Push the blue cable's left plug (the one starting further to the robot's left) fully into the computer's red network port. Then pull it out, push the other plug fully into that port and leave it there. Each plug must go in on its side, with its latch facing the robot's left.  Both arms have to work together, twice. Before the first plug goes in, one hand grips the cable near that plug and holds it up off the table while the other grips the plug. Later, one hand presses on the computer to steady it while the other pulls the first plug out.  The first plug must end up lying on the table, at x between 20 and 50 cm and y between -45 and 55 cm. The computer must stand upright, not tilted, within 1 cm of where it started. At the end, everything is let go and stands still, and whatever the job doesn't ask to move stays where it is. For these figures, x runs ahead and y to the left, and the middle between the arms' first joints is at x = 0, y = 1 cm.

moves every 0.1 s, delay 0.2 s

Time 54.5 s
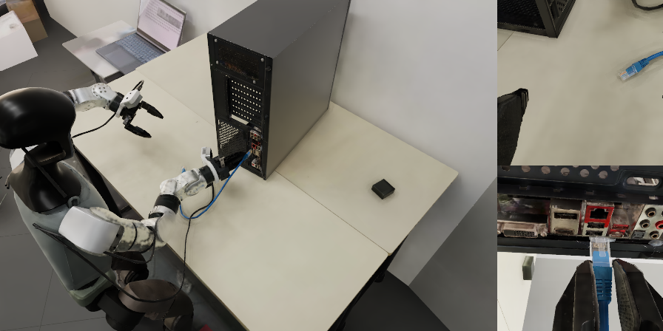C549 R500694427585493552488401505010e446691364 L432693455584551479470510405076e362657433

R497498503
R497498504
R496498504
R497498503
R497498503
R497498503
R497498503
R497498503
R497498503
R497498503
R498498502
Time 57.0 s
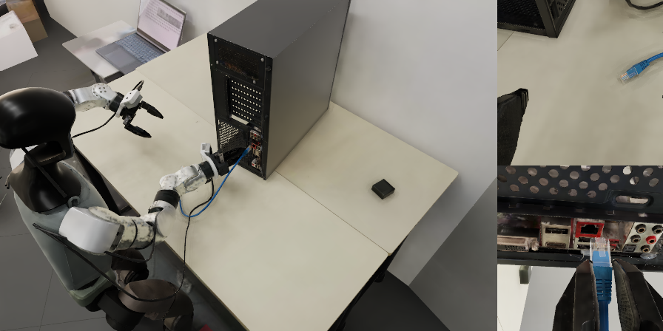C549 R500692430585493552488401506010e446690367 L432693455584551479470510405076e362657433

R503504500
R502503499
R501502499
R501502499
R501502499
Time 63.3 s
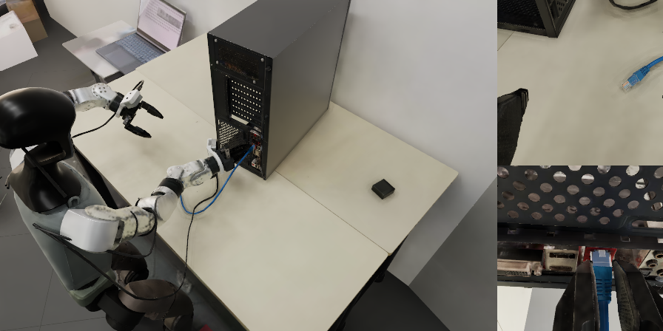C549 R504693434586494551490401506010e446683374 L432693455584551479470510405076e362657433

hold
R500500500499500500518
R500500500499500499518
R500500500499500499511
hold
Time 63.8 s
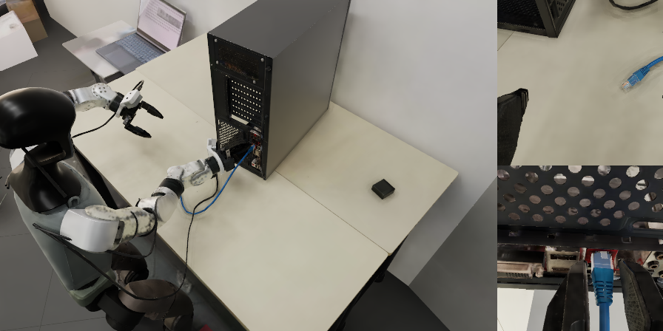C549 R504694434586495551491401506027e446684373 L432693455584551479470510405076e362657433

hold
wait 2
R494499499
R490499498
R482497495
R477495494
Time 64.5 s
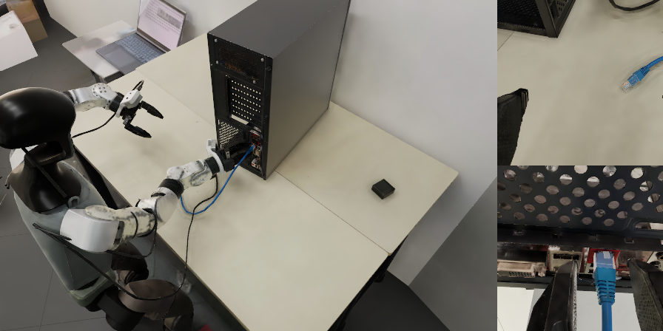C549 R503694434586495552490401507028e445685372 L432693455584551479470510405076e362657433

R482494495
R484486495
R483480495
R483479495
R486481495
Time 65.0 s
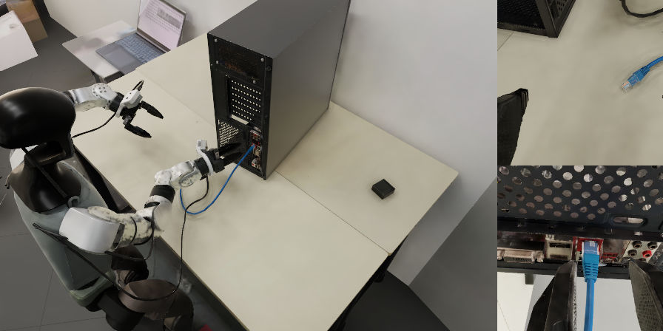C549 R495691432585495552490401507028e444689369 L432693455584551479470510405076e362657433

R492490496
R496496497
R500501497
R501502497
R502502497
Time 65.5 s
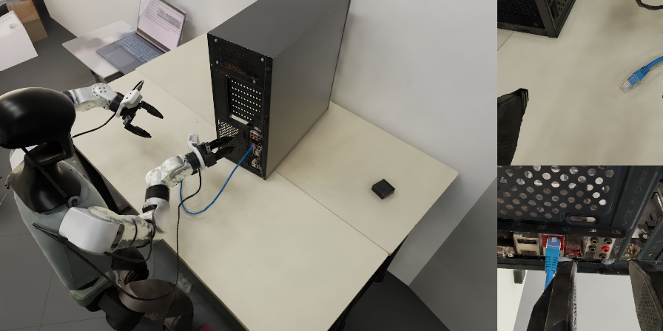C549 R492686431585494552489401507028e444690367 L432693455584551479470510405076e362657433

R501502497
R501502497
R501502497
R501502497
R501502497
R501501498
R501501498
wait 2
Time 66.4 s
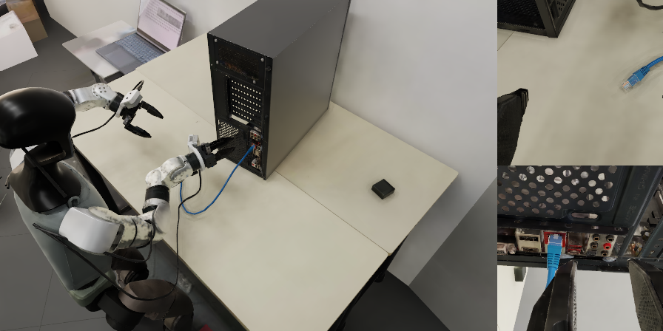C549 R492686431585494552489401507028e444690367 L432693455584551479470510405076e362657433

hold
hold
hold
hold
hold
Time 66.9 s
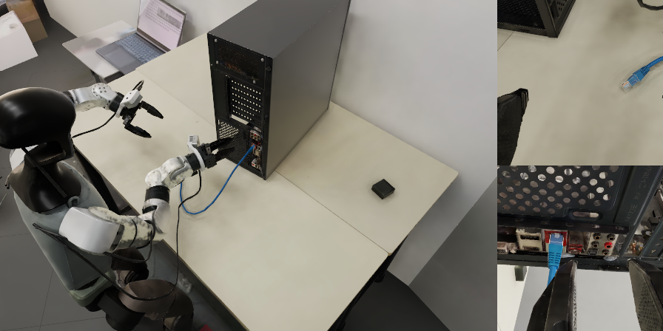C549 R492686431585494552489401507028e444690367 L432693455584551479470510405076e362657433

hold
hold
hold
hold
hold
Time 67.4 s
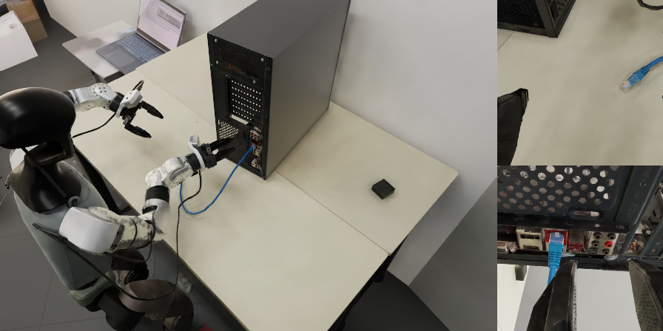C549 R492686431586494551489401507028e444690367 L432693455584551479470510405076e362657433

done
